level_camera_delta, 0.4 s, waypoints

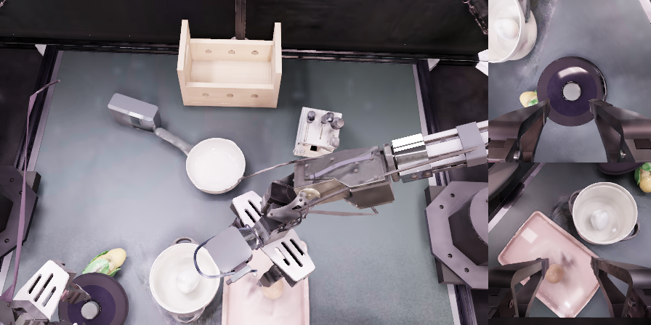R 22 703 151, -33 89 -30, -59 5 80, 53. L -254 733 88, 28 95 14, -52 27 -81, 45. Camera 823, 2 90 43, 100 -2 0

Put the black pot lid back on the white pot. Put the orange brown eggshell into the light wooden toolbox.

R562544500497486511501 L500500500500500500501
